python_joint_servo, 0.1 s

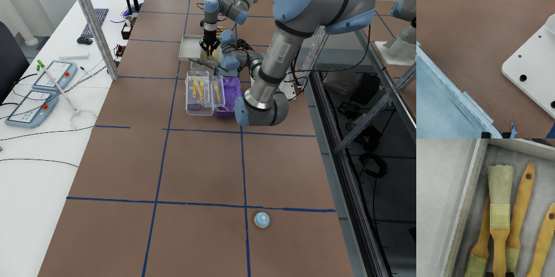R joints 30 -57 104 -95 110 144, 391 -140 104, 0 0 -100, -97 -25 0, 15. L joints -17 -133 -88 -111 -121 51, 208 -54 56, -32 -30 -90, -69 72 0, 16. Camera 380 1118 1009, 0 -56 -83, -100 -3 2
right.servo_j([0.518, -1.001, 1.807, -1.659, 1.918, 2.508])
right.gripper.move(0.015)
left.servo_j([-0.290, -2.315, -1.537, -1.940, -2.115, 0.898])
left.gripper.move(0.016)

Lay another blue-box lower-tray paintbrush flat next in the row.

right.servo_j([0.554, -0.997, 1.913, -1.778, 1.942, 2.479])
right.gripper.move(0.000)
left.gripper.move(0.000)
